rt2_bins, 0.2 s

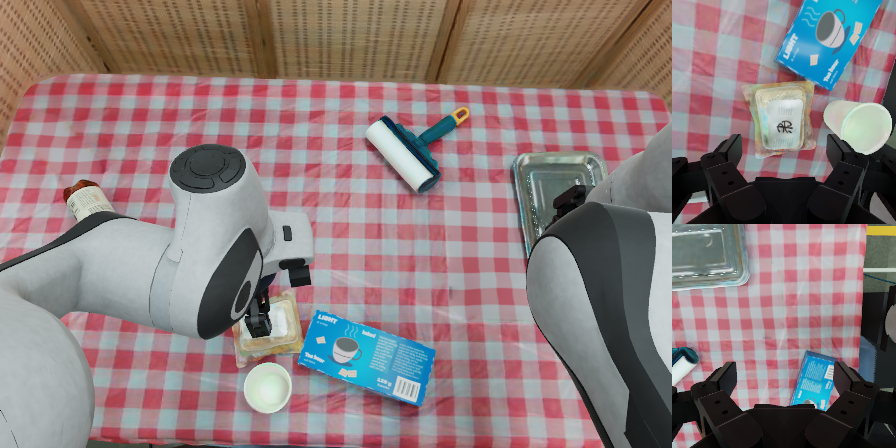R 330 -244 316, -1 1 -100, -100 -2 1, 85. L 306 121 141, -16 -4 -99, -96 -23 17, 75. Camera 159 3 862, 36 2 -93, 8 -100 1

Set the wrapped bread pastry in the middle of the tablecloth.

0 128 128 128 128 128 128 0 124 131 106 129 122 133 21
